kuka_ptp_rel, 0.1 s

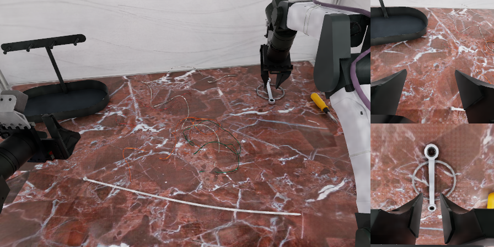R joints -2 148 136 -56 5 9, 562 -325 43, 40 -9 -91, -19 -98 1, 31. L joints 5 90 12 68 24 -6, 352 266 94, 93 -32 -15, -30 -94 16, 89. Camera -136 -1 522, 75 -5 -66, -10 -99 -4

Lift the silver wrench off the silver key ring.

R: PTP_REL {A1 -0.05, A2 0.54, A3 0.26, A4 0.28, A5 -0.03, A6 -0.12}
R: GRIP(30.3)
